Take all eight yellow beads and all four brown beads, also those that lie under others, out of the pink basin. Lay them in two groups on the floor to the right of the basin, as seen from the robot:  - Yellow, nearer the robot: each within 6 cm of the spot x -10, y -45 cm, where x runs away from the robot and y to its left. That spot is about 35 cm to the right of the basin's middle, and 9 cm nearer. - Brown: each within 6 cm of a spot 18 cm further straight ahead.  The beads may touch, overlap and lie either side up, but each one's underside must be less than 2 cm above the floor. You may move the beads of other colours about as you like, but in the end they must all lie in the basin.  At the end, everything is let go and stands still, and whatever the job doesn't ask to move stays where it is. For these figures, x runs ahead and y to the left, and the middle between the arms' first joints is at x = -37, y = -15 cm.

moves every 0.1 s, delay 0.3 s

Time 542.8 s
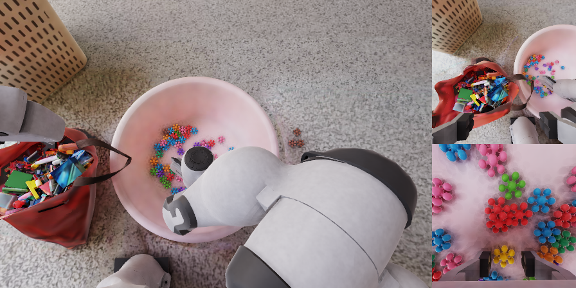C574 R482716273491599487579499439036e526568245 L410611284498600500600502501077e442558168

R498499500
R498499500
R498499499
R498499499
hold
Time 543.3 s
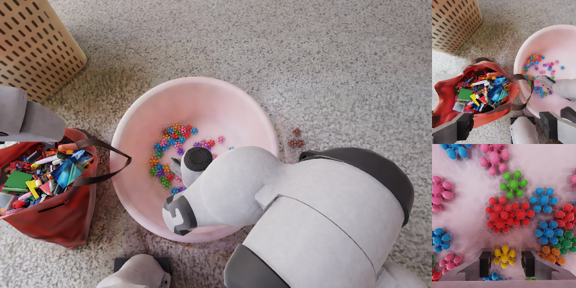C574 R482717273491599487580500440036e526568246 L410611284498600500600502501077e442558168

hold
hold
hold
hold
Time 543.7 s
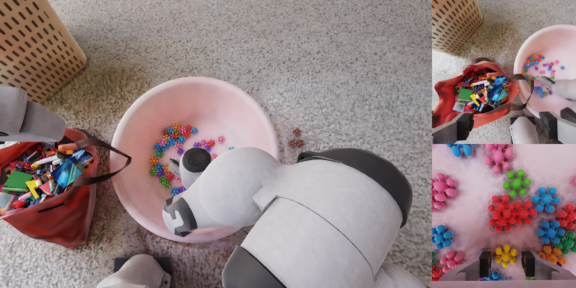C574 R481717273491599488581500442036e526568245 L410611284498600500600502501077e442558168

R500501500
R500502500
R500502500500500500495
R500502500500500500495
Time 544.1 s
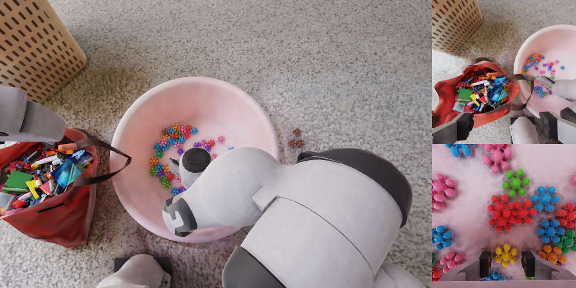C574 R481717273492599488581500441036e525568245 L410611284498600500600502501077e442558168

R500503500500500500493
R500503499500500500493
R500496499500500500495
R501489500500500500493
R503474502500500500495
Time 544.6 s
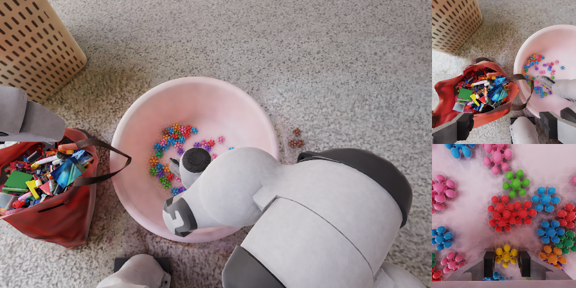C574 R481717274491599488580500441024e525568245 L410611284498600500600502501077e442558168

R505458504500500500495
R522440503501491499506
R539427502502483498500
R560423498504468497500
